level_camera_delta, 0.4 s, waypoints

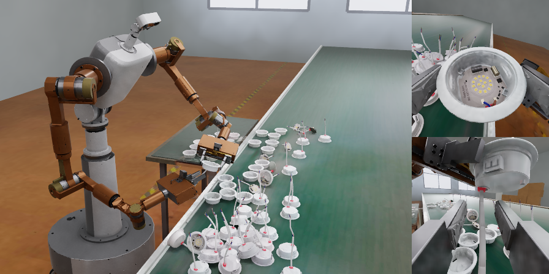R -24 718 1534, 82 -24 53, 53 -3 -84, 26. L 21 674 1543, -26 21 -94, -95 -21 21, 71. Camera 874, 0 34 94, 100 0 0

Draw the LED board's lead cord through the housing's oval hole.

R526488512501497500475 L497498500500500500498
